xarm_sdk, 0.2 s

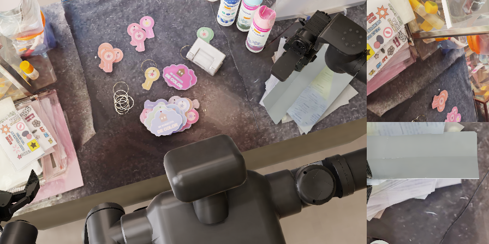R 353 -361 100, 1 0 -100, 83 55 1, 8. L 268 430 189, 73 -33 -59, -41 -91 1, 95. Camera -37 73 1497, 22 -6 -97, -28 -96 0
right.set_servo_cartesian([352.9, -360.8, 99.5, 179.2, 0.2, 123.6])
right.set_gripper_position(75)
left.set_servo_cartesian([267.6, 430.1, 189.4, 178.9, -53.5, -23.1])
left.set_gripper_position(850)

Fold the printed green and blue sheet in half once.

right.set_servo_cartesian([370.9, -346.9, 69.3, 179.8, 0.1, 123.9])
right.set_gripper_position(0)
